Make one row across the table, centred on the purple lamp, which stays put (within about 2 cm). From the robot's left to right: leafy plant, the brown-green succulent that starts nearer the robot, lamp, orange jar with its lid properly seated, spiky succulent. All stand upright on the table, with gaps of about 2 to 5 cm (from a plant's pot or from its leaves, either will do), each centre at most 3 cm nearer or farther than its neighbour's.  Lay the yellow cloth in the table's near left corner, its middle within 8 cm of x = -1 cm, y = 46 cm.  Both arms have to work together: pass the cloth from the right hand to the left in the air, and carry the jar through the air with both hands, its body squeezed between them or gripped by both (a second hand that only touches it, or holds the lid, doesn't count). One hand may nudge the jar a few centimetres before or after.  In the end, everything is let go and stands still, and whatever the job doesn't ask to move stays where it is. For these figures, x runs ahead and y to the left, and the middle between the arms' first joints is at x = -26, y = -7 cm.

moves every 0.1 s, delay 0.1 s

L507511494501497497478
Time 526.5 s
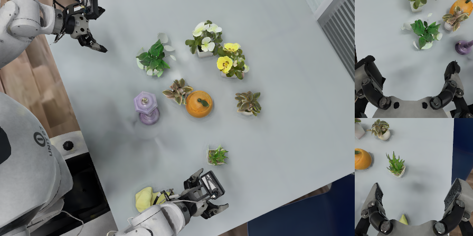C576 R527749261568558544555500416121e423746197 L445747385578561513513503401120e336734329

L514521488501493495478
L518529480499493494487
L519528480500493493500
L518530480499492493500
L512521485499495496500
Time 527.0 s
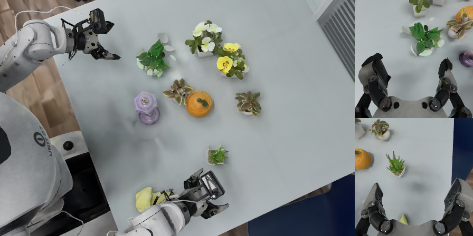C576 R527749261568558544555500416121e423746197 L453758380582552525526505404099e340735313

L512521485499495496500
L514521487501493494500
L514525483499495495500
L511521486499496496500e499499497
L507514491500497498500e496499504
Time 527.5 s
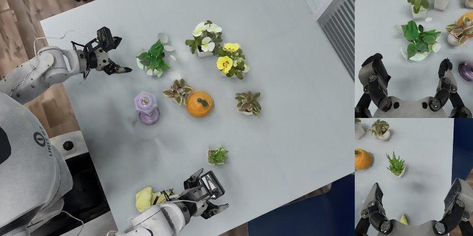C576 R527749261568558544555500416121e423746197 L459768374583544534537503407099e343734303

L506511492500498499500
L506509494500498498500
L506509494500498498500
L505507496e498501505
L504505496500498499500e496501508
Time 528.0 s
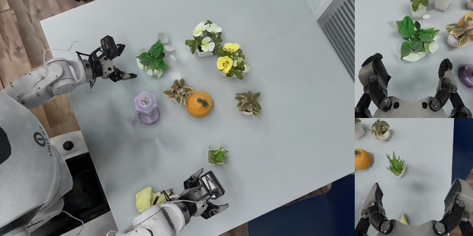C576 R527749261568558544555500416121e423746197 L462773371583541538541502409099e343734303

L504504497
L504505495500499499500
L504504497
L504505497500499498500
L502502499e498501505
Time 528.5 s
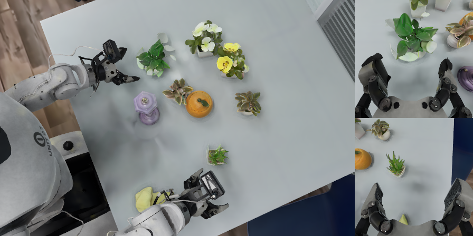C576 R527749261568558544555500416121e423746197 L464775369583540540543501410099e342734304

L500502499e497500505
hold
hold
hold
L509508503500498500500
L517517506500495500500
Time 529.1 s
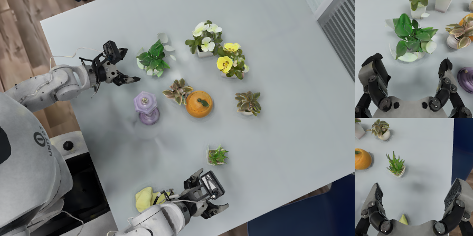C576 R527749261568558544555500416121e423746197 L464776370582539541544501410099e343735306

L525521508500495500500
L526521509500495500500
L522517509500496500500e522510515
L520512509e516508518
L518509509
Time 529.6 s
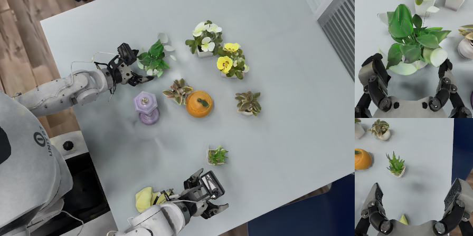C576 R527749261568558544555500416121e423746197 L474786374578539548552501414099e354739309

L516506508
L511505507
L507503506
L506502505
L506502505
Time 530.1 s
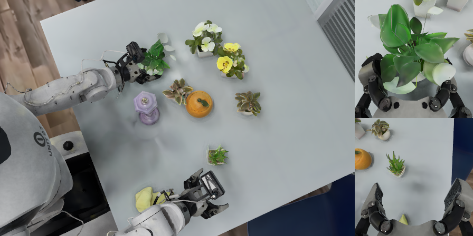C576 R527749261568558544555500416121e423746197 L480789377579539548551502414099e360741313

L506502505
L505502505e503502509
L505502504e503501509
L505501503
L505501502
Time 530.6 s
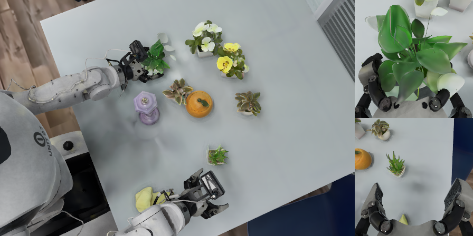C576 R527749261568558544555500416121e423746197 L483791379578539548551502414099e362742317

L503500502500500499460
L501500501500500499460
L500500501500500500460
L500500501500500500460
L500500501500500500460
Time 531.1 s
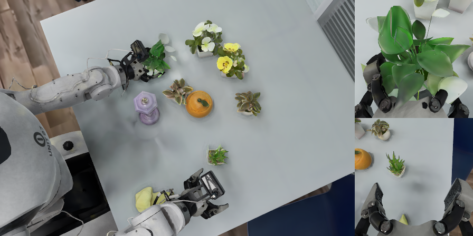C576 R527749261568558544555500416121e423746197 L484791379579539548551501414086e363742317

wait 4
L499491499
L497482498
L484481502
L472486506
L469493509
